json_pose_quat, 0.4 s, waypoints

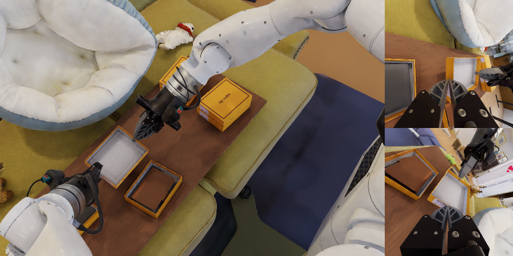R 555 2 104, 24 80 -56, 63 31 71, 0. L 555 154 103, 29 -66 -69, -16 -75 65, 0. Camera 114 362 974, 32 -45 -83, -81 -59 0
{"right": {"position": [0.555, 0.002, 0.104], "rotation": [0.060, -0.356, -0.807, -0.467], "gripper": 0.000}, "left": {"position": [0.555, 0.154, 0.103], "rotation": [0.355, 0.919, -0.023, 0.167], "gripper": 0.000}}

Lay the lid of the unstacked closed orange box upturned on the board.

{"right": {"position": [0.568, 0.005, 0.083], "rotation": [0.103, -0.458, -0.765, -0.441]}, "left": {"position": [0.568, 0.144, 0.086], "rotation": [0.309, 0.938, 0.109, 0.118]}}
